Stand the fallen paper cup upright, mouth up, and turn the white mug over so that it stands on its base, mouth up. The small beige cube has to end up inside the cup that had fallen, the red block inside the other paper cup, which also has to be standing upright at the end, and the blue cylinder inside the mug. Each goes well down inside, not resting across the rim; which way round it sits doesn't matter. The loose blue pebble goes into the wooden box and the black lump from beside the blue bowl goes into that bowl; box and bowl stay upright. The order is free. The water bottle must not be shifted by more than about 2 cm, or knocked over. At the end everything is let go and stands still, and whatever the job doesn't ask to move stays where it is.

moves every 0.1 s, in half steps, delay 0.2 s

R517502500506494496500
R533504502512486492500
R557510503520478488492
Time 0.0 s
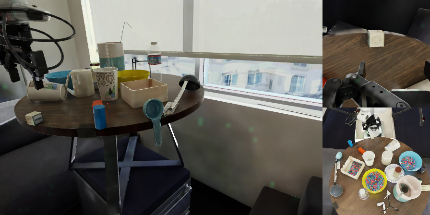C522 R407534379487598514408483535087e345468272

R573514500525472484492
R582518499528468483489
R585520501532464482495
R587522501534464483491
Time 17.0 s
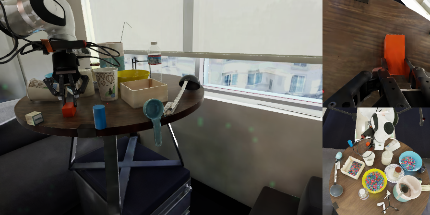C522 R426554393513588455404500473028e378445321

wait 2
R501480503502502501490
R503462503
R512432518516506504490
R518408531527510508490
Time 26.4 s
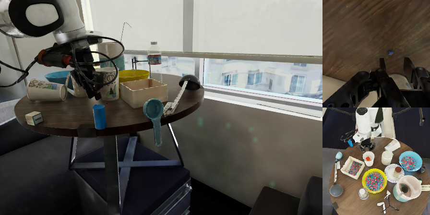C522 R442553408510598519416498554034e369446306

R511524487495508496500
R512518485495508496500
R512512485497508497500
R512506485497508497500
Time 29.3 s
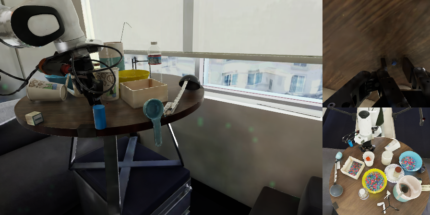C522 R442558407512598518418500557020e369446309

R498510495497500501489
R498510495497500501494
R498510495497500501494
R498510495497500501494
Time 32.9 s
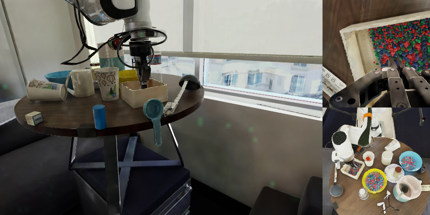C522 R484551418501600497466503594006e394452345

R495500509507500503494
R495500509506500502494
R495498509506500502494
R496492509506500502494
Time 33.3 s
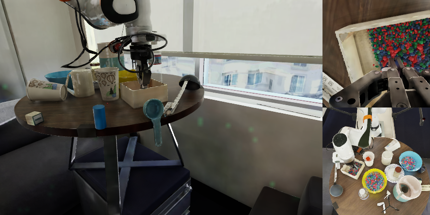C522 R484554418501600497466503594006e395452346

R496486509508500501494
R496482509508500501494
R495480509507500503494
R493480506506500502494
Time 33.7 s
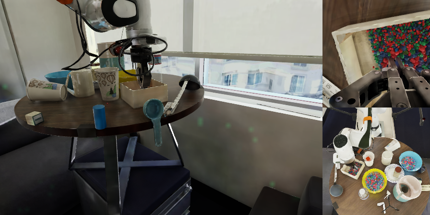C522 R485555418501600497466503594006e395452347

R493480506506500502494
R496480505
R497480503
R497484501
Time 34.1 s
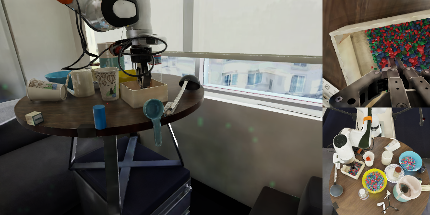C522 R484554419500600499467501594006e395452346

R497490501
R496498499
R496502499
R496504499
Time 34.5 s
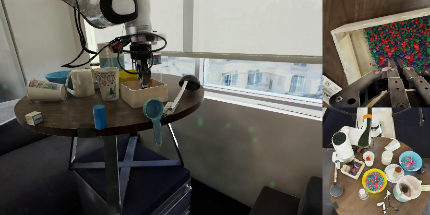C522 R484552419501600501467500594006e394452345

R496504499
hold
hold
hold
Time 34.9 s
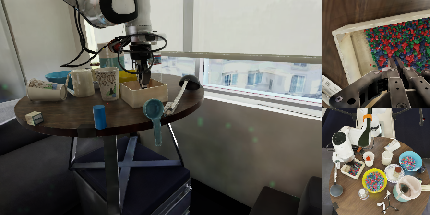C522 R484552419500600500466500594006e394452345

hold
hold
R502502501500500500514
R502502501500500500513
R502502501500500500512
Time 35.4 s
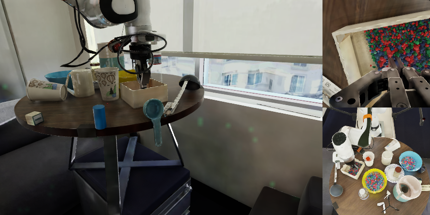C522 R484552419500600500466500594011e394452345

hold
hold
hold
hold
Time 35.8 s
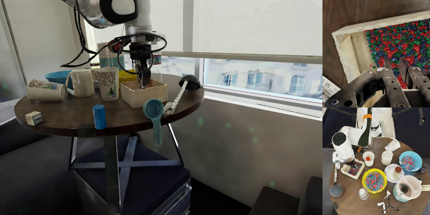C522 R484553419500600500466500594019e394452345

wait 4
R502484501
R502468501
R500444500
R498424499
R489398500
R483382500501502498500
R451378500502506494507
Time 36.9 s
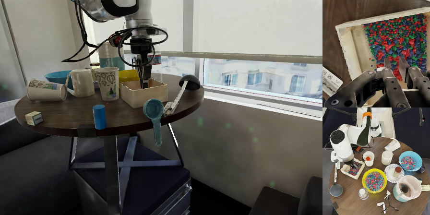C522 R484545420500600500466500594019e393451344

R422382502502510488507
R402410499501512485515
R393436493499514485509
R390462485499514485508
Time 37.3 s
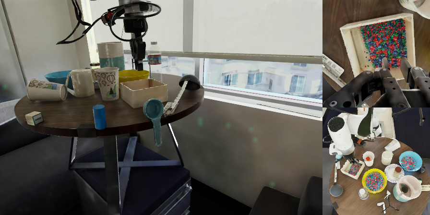C522 R478527423503600503467498594026e388449339

R392480480499514485508
R394490481502516484508
R396492481503516482506
R397498484503516480508
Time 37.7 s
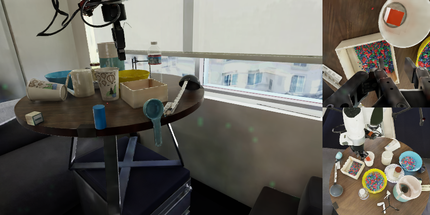C522 R462521425507600503471499596042e380446330

R397500484504514478508
R398504487504514478506
R399508485506514479508
R401510485506514479508
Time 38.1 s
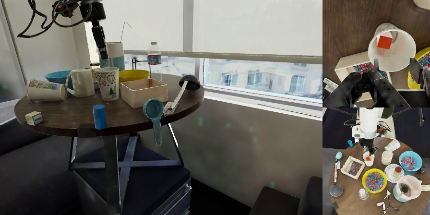C522 R447521425514599503476501597050e373445322

R403512484507514477505
R405514485505514476507
R407516486505514476507
R409516486505514476506
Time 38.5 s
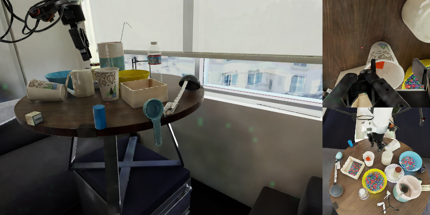C522 R431522425520598503481501598059e367445315

R411520487507514477508
R413522488507514477508
R415522487507514477506
R417526487506514479507
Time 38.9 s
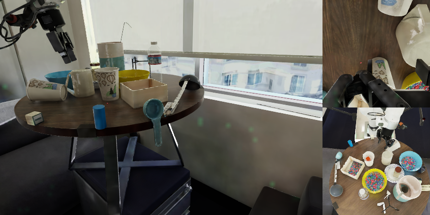C522 R414525426528596502487501599074e362446310

R419526488506514479507
R425526488504512478505
R449520487503510480500
R462522488505510482507
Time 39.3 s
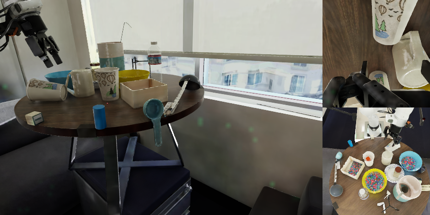C522 R401529426533594502491501600081e359447308

R473522485504510484507
R477522487504510484505
R479520488503508486500
R483518489503506486500
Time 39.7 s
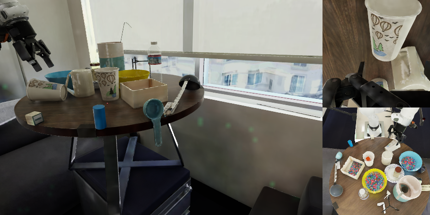C522 R394532426537593501494501600088e357447308

R488514491503506486500
R492514493502506488500
R492514493502506488500
R492514493502506488500
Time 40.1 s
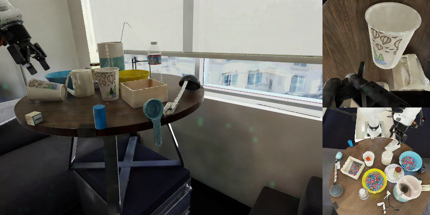C522 R391534425539592501495501600088e356447308

R494514493502506488500
R498512493502504490500
R502510494502504490500
R507508494502504490500
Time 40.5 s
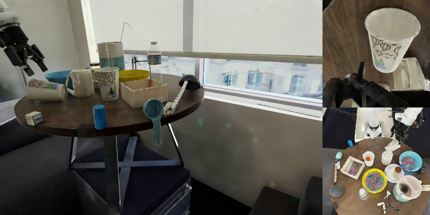C522 R388535425540592501496501600088e356447308

R508508495504504491500
R508508495503504493500
R508506495503504493500
R506506496503502493500
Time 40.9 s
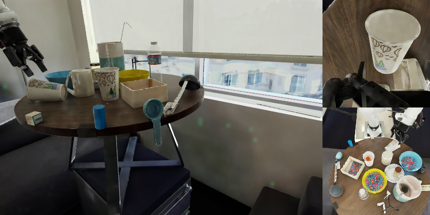C522 R388535425541591501497501600088e355447308

R503502499502502494500
hold
hold
R504498500
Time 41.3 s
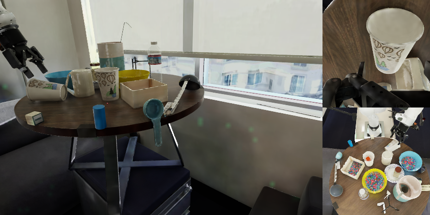C522 R388536424543590501498500600088e355447308

R504498500
R504498500
R504498500
R503498499
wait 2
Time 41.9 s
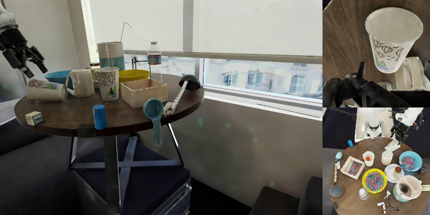C522 R389536425544590501499500600088e355448308

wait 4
R506526500
R511546500
R513552501
R512554502
R509550505
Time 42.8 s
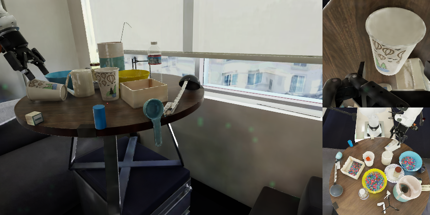C522 R391541424544590501498500600088e355447308

R506544507
R505538508
R503530508
R501526509
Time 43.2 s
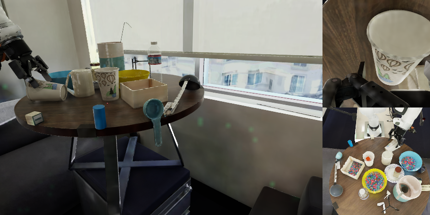C522 R392546424544590501497500600088e355447310

R501524509
R502524507
R502526507
R502524507
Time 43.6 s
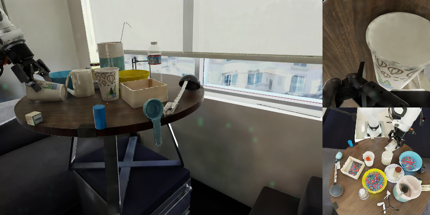C522 R393549424544590501497500600088e355447311

R500518506
R499512508
R497508507
R497508507
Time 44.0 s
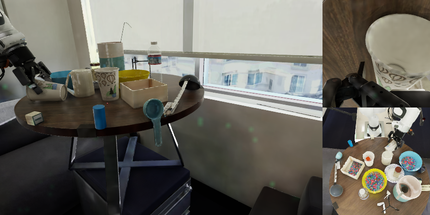C522 R393551424544590501497500600088e356447312

R497508507
R497508507
R498504506
R498500506
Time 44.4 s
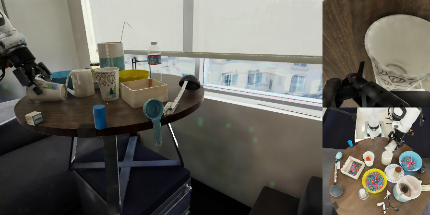C522 R393551424544590501498500600088e356447313

R498498506
R499496504
R499496502
hold
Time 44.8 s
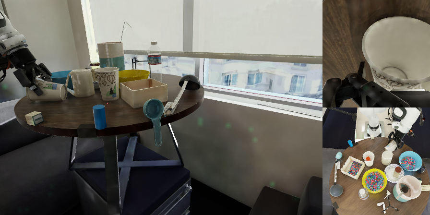C522 R393552425544590501498500600088e356446314

hold
hold
hold
R499500497498500499460
R499500497498500499460
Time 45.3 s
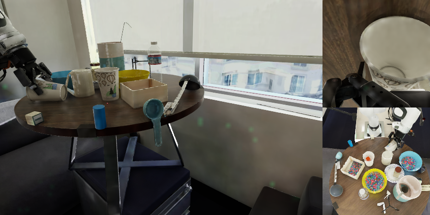C522 R393551425544590501498499600088e356446314

R499500497498500499460
R500500496498500499460
R499500497500500500460
R499500497500500500460
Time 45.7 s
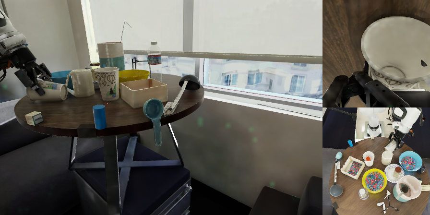C522 R393551425544590501498500600075e356446314

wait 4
R495480496499502504490
R494460493500502506490
R484448496500508522490
R476442495503514536490
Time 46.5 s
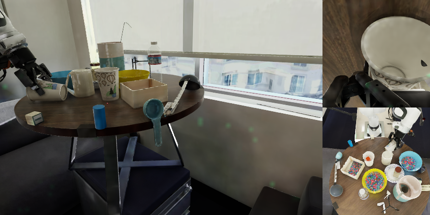C522 R393550424544590500499501600075e357446313

R474446496504516546490
R474454501506516552490
R475464503507516554490
R474470507507518554490
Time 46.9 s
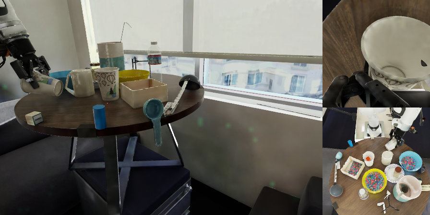C522 R389543424526596497509500600075e358446311

R474474507509518555490
R472476511511518554490
R472480513513518554490
R473480513516518553490
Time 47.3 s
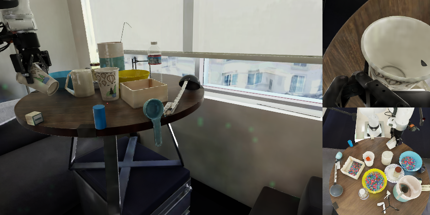C522 R386540424500600499520501598075e361446310

R475482514519518552490
R477482515519518552490
R478486513521518551490
R479490511521520551490
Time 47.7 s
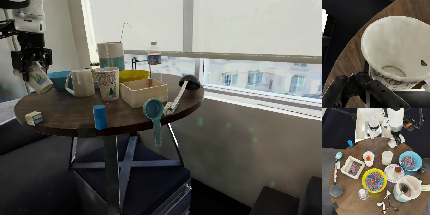C522 R381538425471595508532502595075e364446309

R479494509524522550490
R481494510526522549490
R483496511529522548490
R485496511530524544490
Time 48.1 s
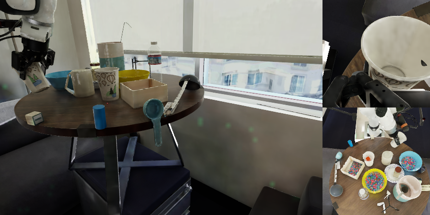C522 R377537427449584520541503591075e366446308

R488498510533526543490
R489502511534528541490
R495514509530524533490
R500522504525522525490
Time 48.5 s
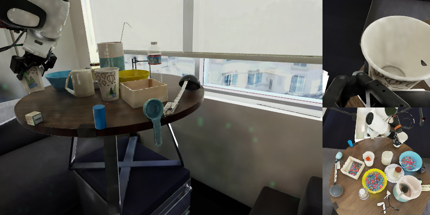C522 R374537429433566535549504587075e368446307

R505526504520518516490
R507522505515514510490
R510520506511512504490
R514522508509510499490
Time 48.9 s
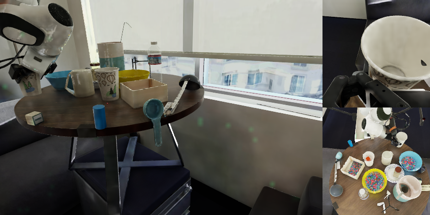C522 R372540428429556543553503584075e370446307

R516524508507508498490
R516526508505508498490
R519526507505508498490
R519522507505508498490
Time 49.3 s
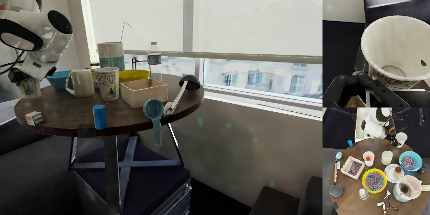C522 R371542428429555544554503584075e370446307

R519516507505508498490
R519512507505508498490
R518508509506508496490
R518508509506508496490
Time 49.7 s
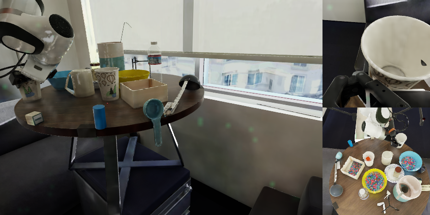C522 R371544428429555544554503584075e371446308

R518508509505510498490
R516506504505508498490
R510504502
R504502500
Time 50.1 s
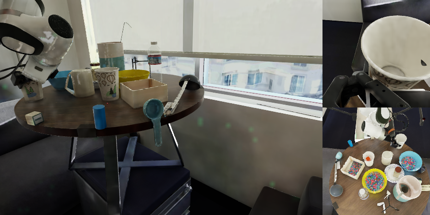C522 R373545429431555547556500583075e371446308

hold
R498496499
R498496499
R499496497
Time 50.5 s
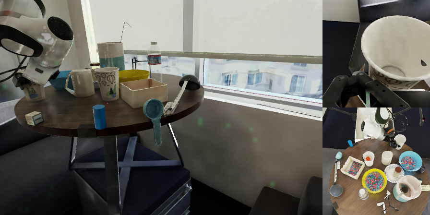C522 R374545430431555548557499582075e371446308

R499496497
R499496497
hold
hold
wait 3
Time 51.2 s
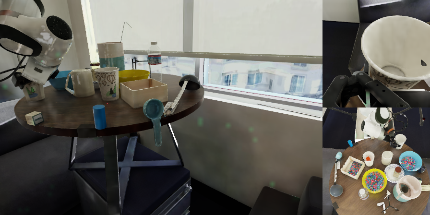C522 R374544429431554548557499582075e371446307

hold
R502502501497500501514
R502502501497500501512
R500502500497500501512
R502502501497500501506
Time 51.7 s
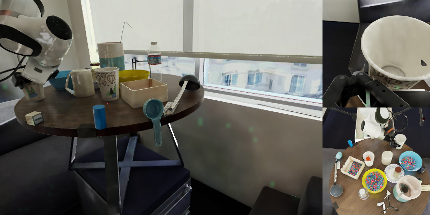C522 R374544429431554548557499582081e371446307

hold
hold
hold
hold
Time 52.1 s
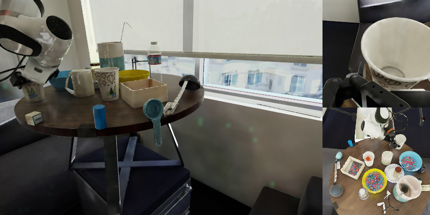C522 R374544429431554548557500582087e371446307

hold
hold
hold
R511490494
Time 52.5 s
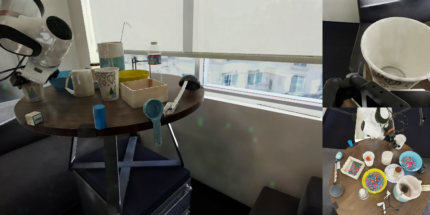C522 R374545429431554548557500582087e371446307

R523480485
R543464472
R556450460
R563450443500486496500
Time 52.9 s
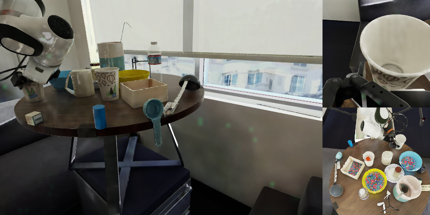C522 R377544427431556547557501582087e371446307

R563456432497472490500
R552470432495462485500
R543480439494456483500
R533492446495452481493
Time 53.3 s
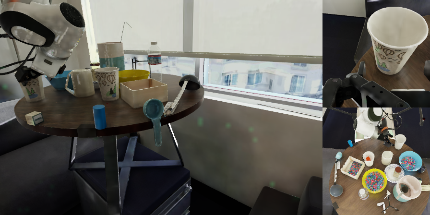C522 R387538417429560536546501589087e371446306

R531500452495448481493
R531504454496446481493
R530506456498444482500
R527506457501444481500
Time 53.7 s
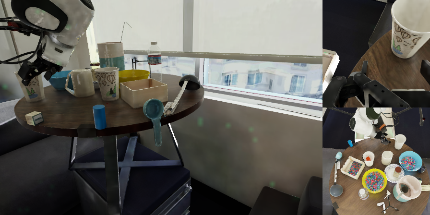C522 R391538410430569519527501596080e372446308

R525504458501444481500
R520502460503442480495
R516502463505442481495
R514502465507442481494
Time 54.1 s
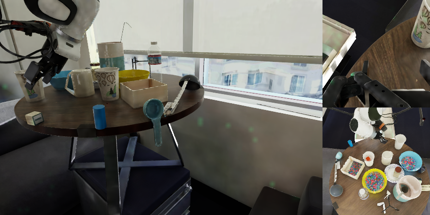C522 R397540402435576500503502600077e374445312

R514502465507442481500
R512502462509442482500
R511500461512442481500
R509500461513442482500
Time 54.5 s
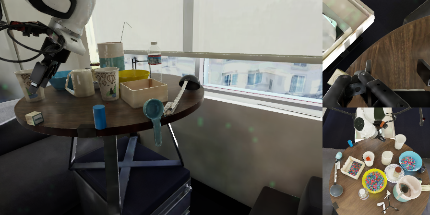C522 R401542395448584484474503596071e373445312

R508498458515442482500
R504500456517442483494
R501504453519440484494
R500508455521440484493
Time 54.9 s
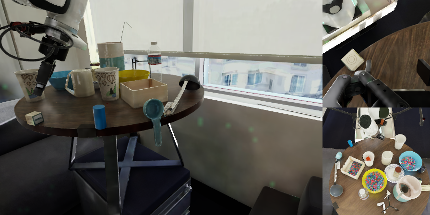C522 R405542389462589474450503586067e372446308

R501510458524442483500
R501512460525442484500
R501514460527440487500
R499514463527442487495
